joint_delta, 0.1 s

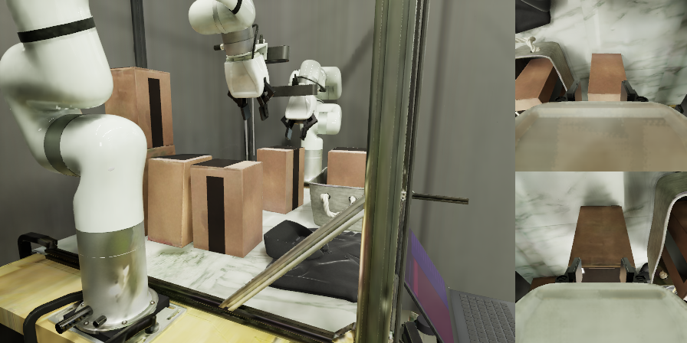R joints 10 -68 -11 -8 54 18, -22 -249 240, 5 44 -90, -99 11 0, 50. L joints 1 -19 -54 -4 51 8, -10 54 320, -4 -37 -93, 100 -10 0, 51. Camera -413 853 330, 44 -88 -19, -90 -44 0

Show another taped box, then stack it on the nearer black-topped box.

R500500500500500500501 L506638436488432522499
